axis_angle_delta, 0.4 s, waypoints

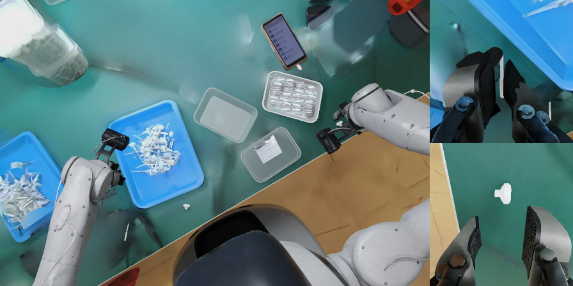R 243 -474 50, 0 0 -100, 99 10 0, 36. L 423 193 75, 3 -7 -100, -77 -63 2, 1. Camera 260 -40 1360, 8 -5 -100, -48 -88 0

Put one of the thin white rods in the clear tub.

right position: 0.0 0.0 0.0; gripper: 3.6
left position: 0.1 -15.4 1.6; rotation: -0.90 -0.39 0.19 8.8; gripper: 0.0
